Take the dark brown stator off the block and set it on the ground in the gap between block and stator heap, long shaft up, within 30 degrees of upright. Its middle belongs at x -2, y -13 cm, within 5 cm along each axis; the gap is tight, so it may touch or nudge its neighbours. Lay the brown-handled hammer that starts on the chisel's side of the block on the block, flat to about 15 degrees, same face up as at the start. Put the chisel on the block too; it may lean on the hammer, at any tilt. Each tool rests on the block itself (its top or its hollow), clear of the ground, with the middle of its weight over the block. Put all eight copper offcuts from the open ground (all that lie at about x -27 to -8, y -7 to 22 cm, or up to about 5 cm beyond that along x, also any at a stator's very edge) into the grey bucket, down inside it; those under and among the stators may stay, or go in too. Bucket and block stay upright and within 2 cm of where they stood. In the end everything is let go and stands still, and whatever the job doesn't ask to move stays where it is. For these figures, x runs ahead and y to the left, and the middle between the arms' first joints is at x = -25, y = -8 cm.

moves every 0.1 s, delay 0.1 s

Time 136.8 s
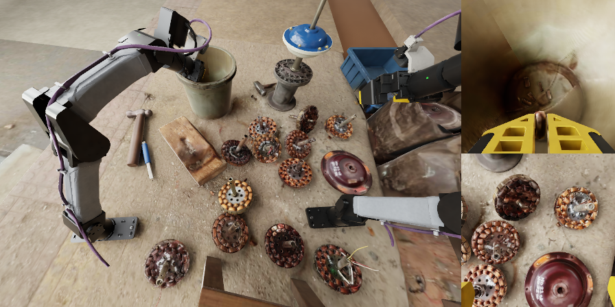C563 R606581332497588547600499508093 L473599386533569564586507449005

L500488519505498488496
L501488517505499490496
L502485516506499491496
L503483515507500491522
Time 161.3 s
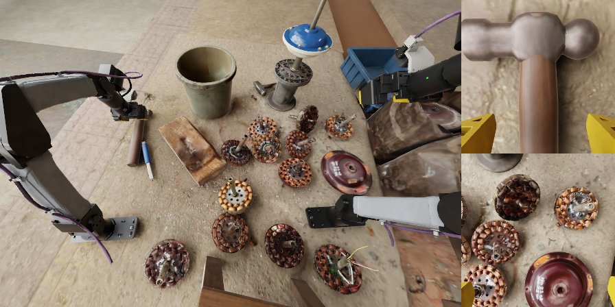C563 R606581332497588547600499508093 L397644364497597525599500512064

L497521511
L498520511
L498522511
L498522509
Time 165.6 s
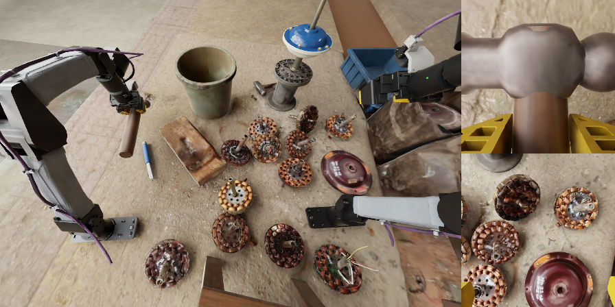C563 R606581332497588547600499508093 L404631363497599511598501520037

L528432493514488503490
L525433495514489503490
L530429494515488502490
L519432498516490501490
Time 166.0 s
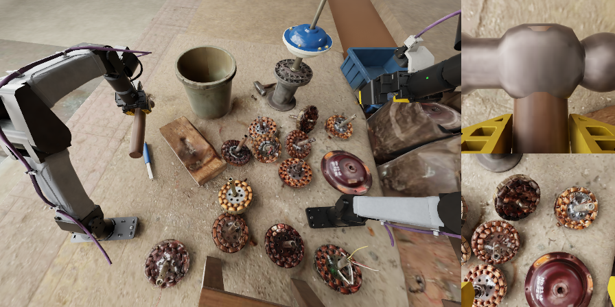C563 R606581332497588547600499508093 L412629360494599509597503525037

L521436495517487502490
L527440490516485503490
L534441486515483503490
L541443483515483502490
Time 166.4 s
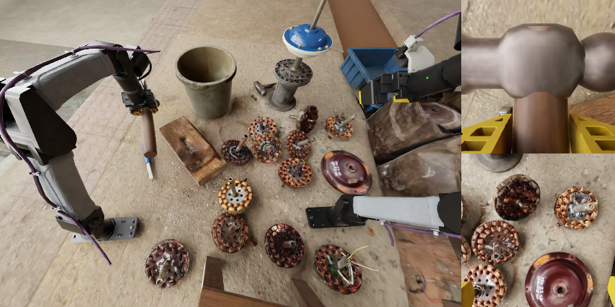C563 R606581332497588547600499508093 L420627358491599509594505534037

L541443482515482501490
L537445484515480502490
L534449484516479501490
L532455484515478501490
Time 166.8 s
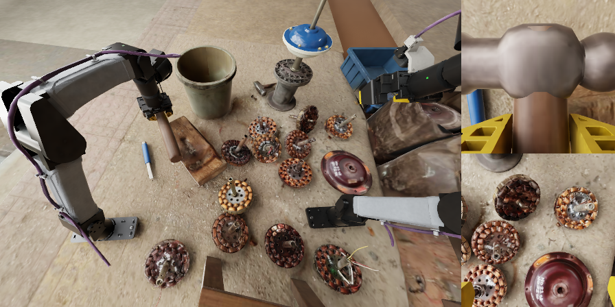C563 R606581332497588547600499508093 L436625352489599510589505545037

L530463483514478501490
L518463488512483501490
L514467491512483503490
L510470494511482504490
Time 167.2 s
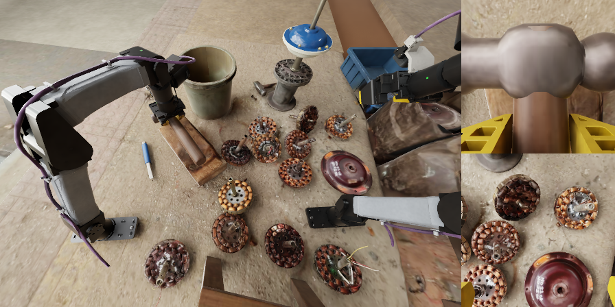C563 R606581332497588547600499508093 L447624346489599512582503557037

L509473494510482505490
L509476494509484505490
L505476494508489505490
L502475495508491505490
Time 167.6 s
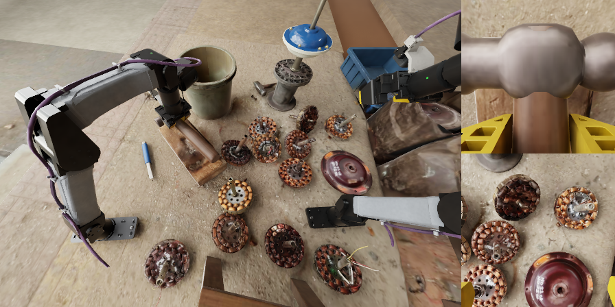C563 R606581332497588547600499508093 L452624344486598512573502568037

L500473496508492506490
L500472496508492506490
L501473496508492506490
L501474494508493506490
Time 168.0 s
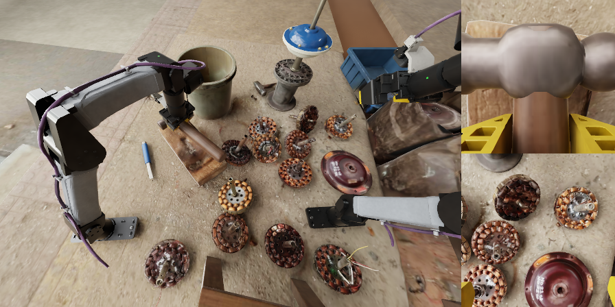C563 R606581332497588547600499508093 L454625343485598511568502573037

L501474493507493506490
L498473495507495506490
L496472496507496506490
L493471497507497506490
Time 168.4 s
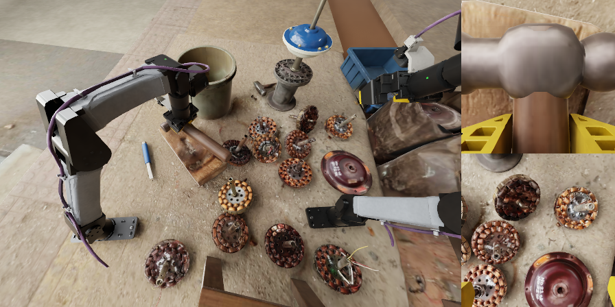C563 R606581332497588547600499508093 L457627342484598511565502576037

L493470498507498506490
L493470498507498506490
L493471498507499506490
L492474497506499506490
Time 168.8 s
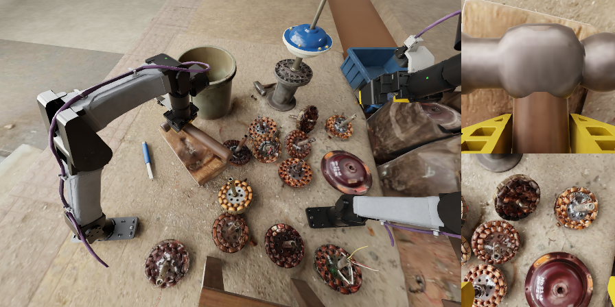C563 R606581332497588547600499508093 L457625342483598512563502577037

L491480497504499505490
L490485497503499504490
L492488499503500502490
L495490500
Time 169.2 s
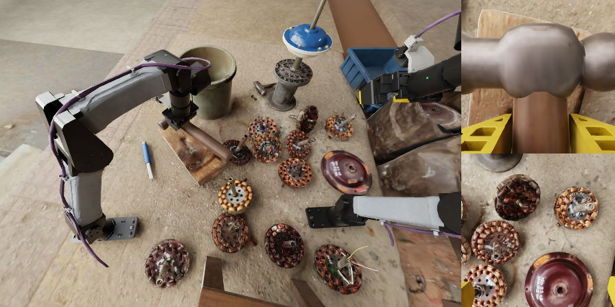C563 R606581332497588547600499508093 L456622341478596515563503578037

L498491500
L499491499
L499493499
L499496499
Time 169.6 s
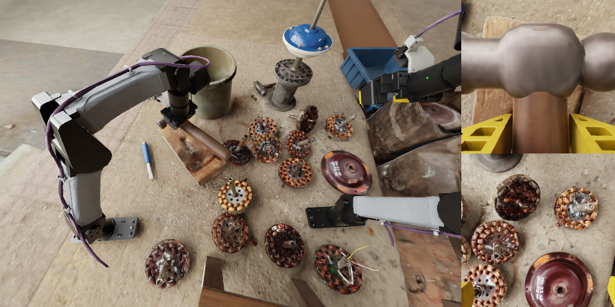C563 R606581332497588547600499508093 L455620341478596516563501578037

hold
L500505500
L501506501
L502505502
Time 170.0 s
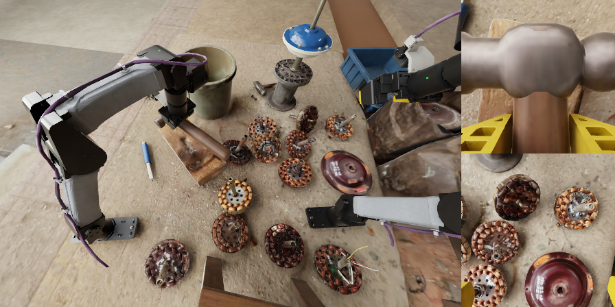C563 R606581332497588547600499508093 L455618341478596517563500578037

L502504502
L502504502
L501512502
L501521503
L501527503
L502523504
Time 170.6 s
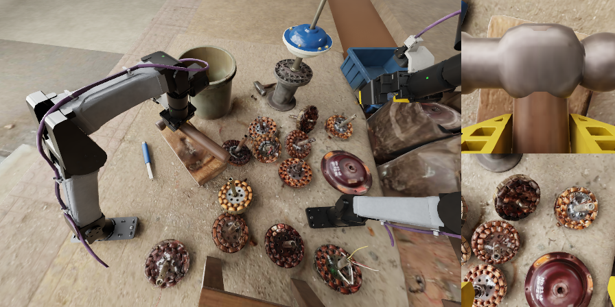C563 R606581332497588547600499508093 L454623340476596515563503578037

L503513506502500498490
L504509507503500497490
L504506507503500497490
L502508504
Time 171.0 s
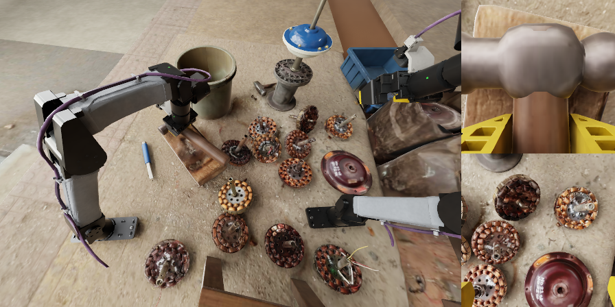C563 R606581332497588547600499508093 L454629340476596515563503578037

L502507503
L502507503
L502507503
L502510503
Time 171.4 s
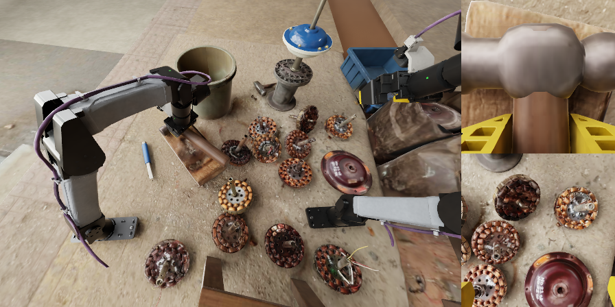C563 R606581332497588547600499508093 L454631340477596516563502578037

L502512503
L502513503
L502513503
L502513502
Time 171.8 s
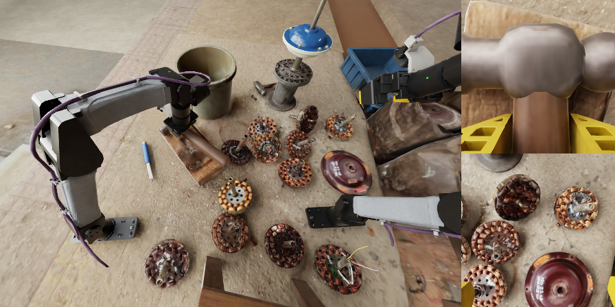C563 R606581332497588547600499508093 L454631340477596517563501578037

L502513502
L502513502
L502513503
L502513503
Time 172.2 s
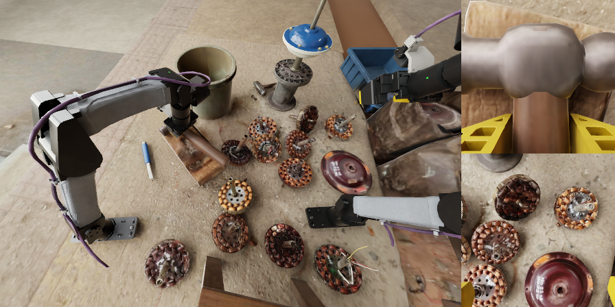C563 R606581332497588547600499508093 L454631340477596518563500578037

L502513502
L501513501
L502512501
L502512502
L501512502
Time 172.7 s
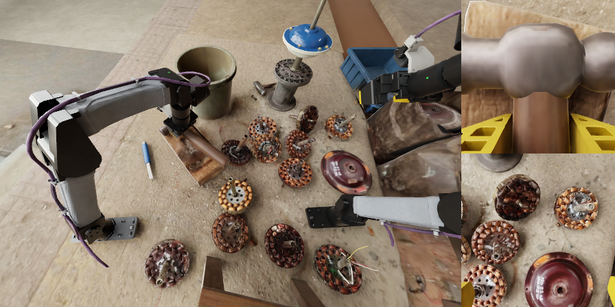C563 R606581332497588547600499508093 L454631340478596518563500578037

L502512501498500500518
L502512501498500500518
L502512501498500500517
L499510497496500501500
L498509494495500502500
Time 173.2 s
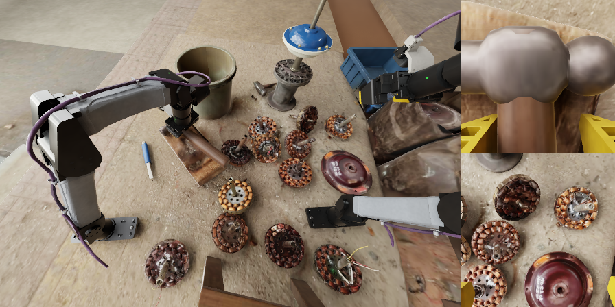C563 R606581332497588547600499508093 L455632342480596521563496578054

L498507494496500502500
L501490492496500502500
L504473489496500501500
L505450484496501501495
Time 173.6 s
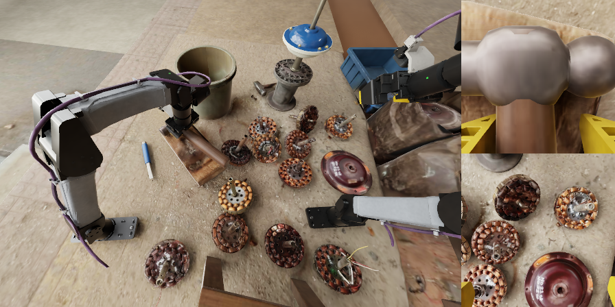C563 R606581332497588547600499508093 L455632342479596520563498578054

L505430478497502499495
L493438470498505497491
L478458458495508497494
L465473449493510497500
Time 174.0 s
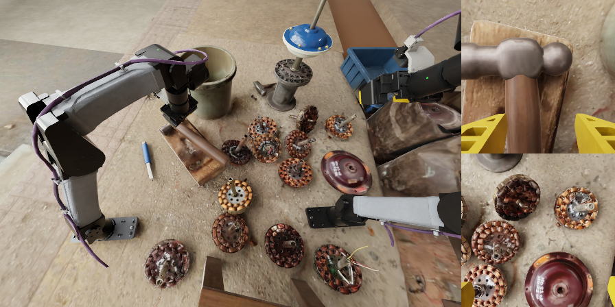C563 R606581332497588547600499508093 L456617342481596523564495576046

L465480457496511493495
L468488468501511490500
L471499477503511489500
L475506482503511488500
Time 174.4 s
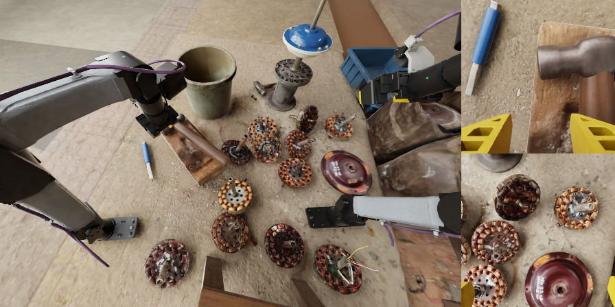C563 R606581332497588547600499508093 L442616328483597517571500571040

L479508485504512488500
L480507486505512487500
L480507487506512489500
L480507487506512490500
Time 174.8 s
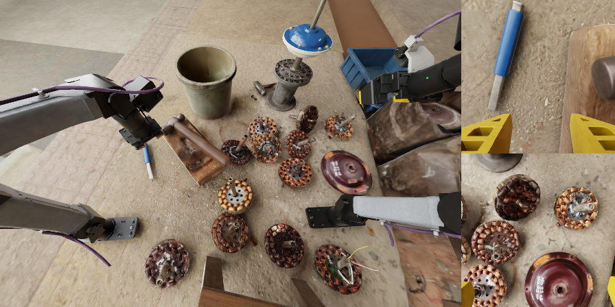C563 R606581332497588547600499508093 L430623322489598517576497565040

L480508488506512491500
L483513490505515492500
L487515494505518493500
L492514497505518494500
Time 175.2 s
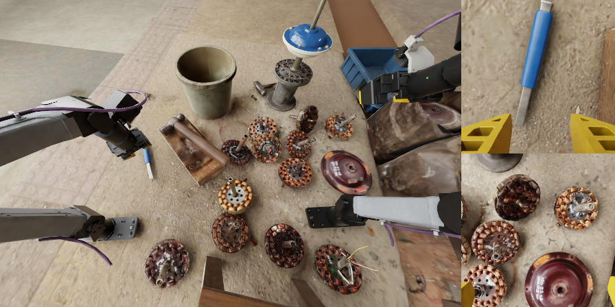C563 R606581332497588547600499508093 L419631316494598518581495558040

L497509500506517494500
L503505504507514493500
L507503506507512493500
L508502507506509493500
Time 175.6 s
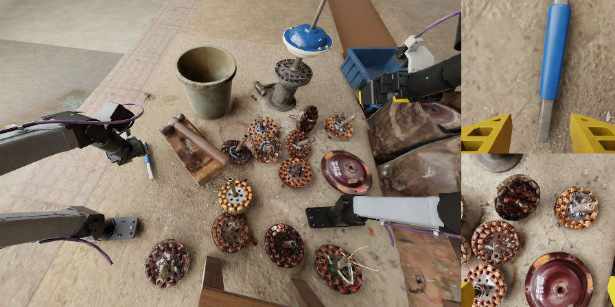C563 R606581332497588547600499508093 L414638314497598518588494547040

L509500507506507493500
L508499506505506493500
L508500505505505493500
L508500504504505493500
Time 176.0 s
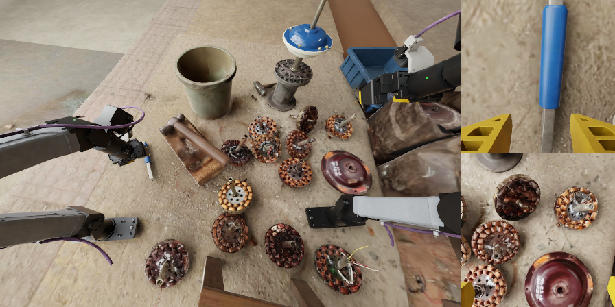C563 R606581332497588547600499508093 L414641315499598520591492541040

L508500504504504494500
L509499505503503494500
L509497505503502494500
L509496504502501495500
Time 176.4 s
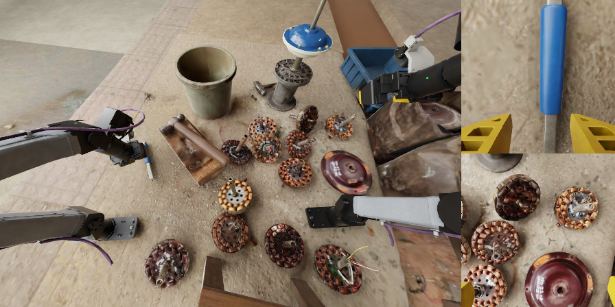C563 R606581332497588547600499508093 L413643315501598522592490539040

L509496502502501495500
L508496501501501495500
L508496501501501495500
L508496500501501495500
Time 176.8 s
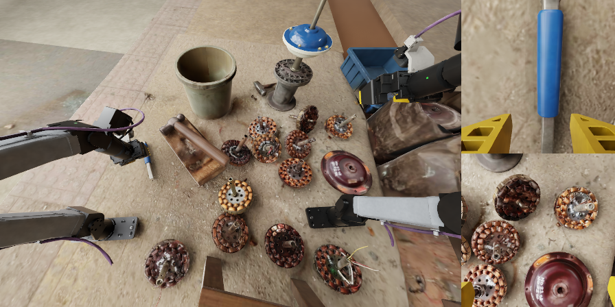C563 R606581332497588547600499508093 L414643316502597523591489539040

L507496500501501496500
L505496501501501497500
L504496501
L502496501
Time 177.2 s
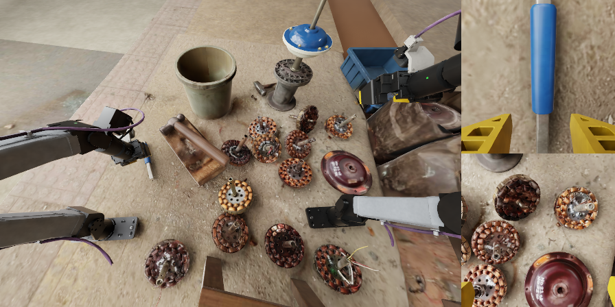C563 R606581332497588547600499508093 L415643316505597522591487538040

L501497501
L501497501
L500497501
L500498501
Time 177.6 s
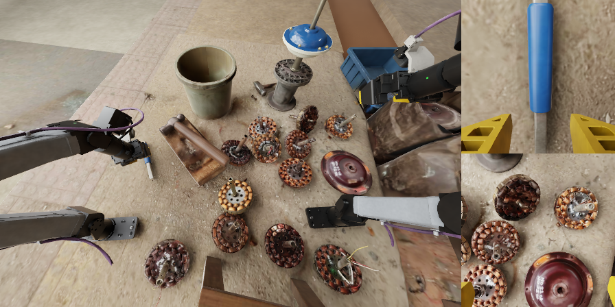C563 R606581332497588547600499508093 L415642316506597523591486538040

hold
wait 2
L499508504
L499515507
L499518507
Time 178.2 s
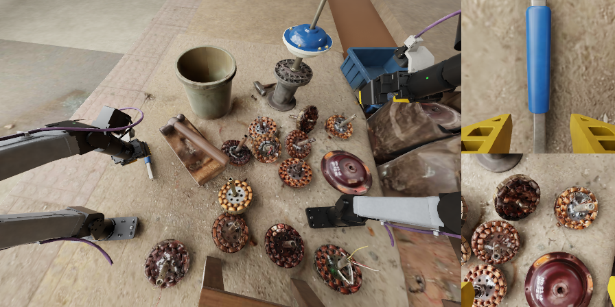C563 R606581332497588547600499508093 L416642317506597524591484538040

L498523505
L497522504
L497520504
L498516503
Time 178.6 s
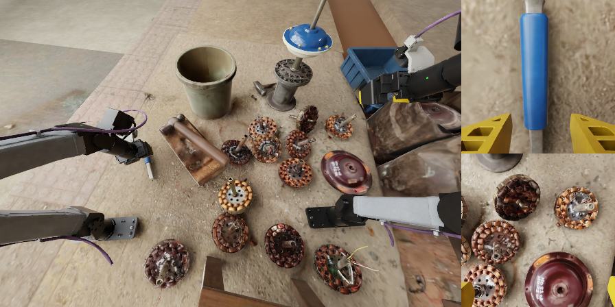C563 R606581332497588547600499508093 L416646319506597525591484538040

L498516502
L498516501
L498517499497500502500
L497518498497500502500
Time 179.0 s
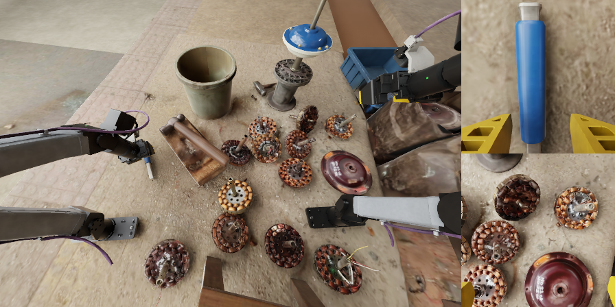C563 R606581332497588547600499508093 L416648320507596526591484537040

L497518499497500502500
L497516498497500501500
L498513498497500501500
L497511497
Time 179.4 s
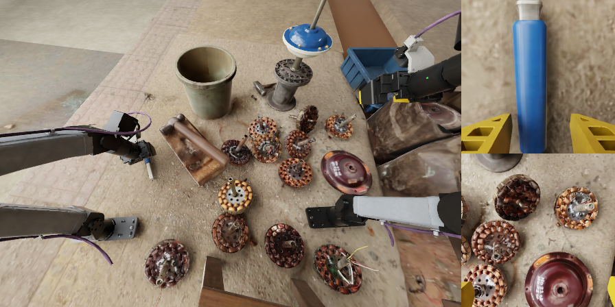C563 R606581332497588547600499508093 L416650321507596526591484537040

L497510496497500502500
L496510496497500502500
L496511495496500502500
L497509496497500501500
